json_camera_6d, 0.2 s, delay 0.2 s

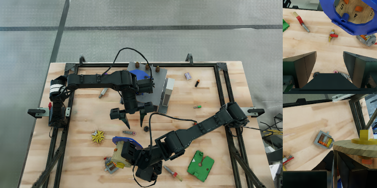R -42 280 786, -66 45 60, -74 -55 -39, 4. L -28 140 854, 17 93 32, -98 18 -1, 48. Camera 1023, -1 -43 -90
{"right": {"position": [-0.042, 0.280, 0.786], "rotation": [-0.149, 0.704, -0.694, -0.740, -0.545, -0.394], "gripper": 0.004}, "left": {"position": [-0.028, 0.140, 0.854], "rotation": [0.067, 0.313, -0.947, -0.983, 0.183, -0.009], "gripper": 0.048}}

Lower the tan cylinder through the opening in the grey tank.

{"right": {"position": [-0.030, 0.250, 0.859], "rotation": [0.185, 0.926, -0.329, -0.860, -0.010, -0.510], "gripper": 0.000}, "left": {"position": [-0.028, 0.140, 0.854], "rotation": [0.066, 0.315, -0.947, -0.983, 0.182, -0.008], "gripper": 0.048}}
